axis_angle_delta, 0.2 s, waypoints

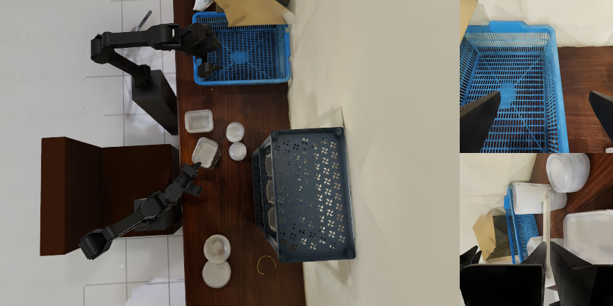R 244 -100 143, 62 70 -35, -22 -27 -94, 2. L 353 303 269, 74 -1 -67, -1 -100 0, 86. Camera 358 -190 1363, 1 11 -99, 100 -6 1

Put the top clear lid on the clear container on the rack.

right position: 4.6 -2.8 2.2; rotation: 0.08 -0.18 -0.98 10.9; gripper: 0.0
left position: 0.0 -0.1 0.1; rotation: -0.03 -0.86 -0.51 0.2
